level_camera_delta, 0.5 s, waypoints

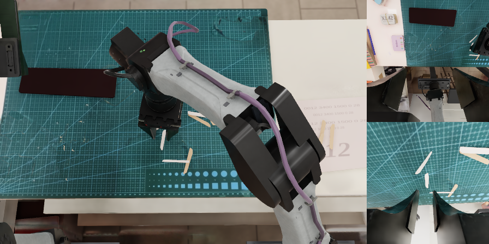R -54 810 261, 1 100 -2, 99 -1 -17, 25. L -287 544 277, 1 89 45, 100 -2 2, 87. Camera 850, -1 94 33, 100 1 0

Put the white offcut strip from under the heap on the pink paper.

R500530500501501501501 L500500500
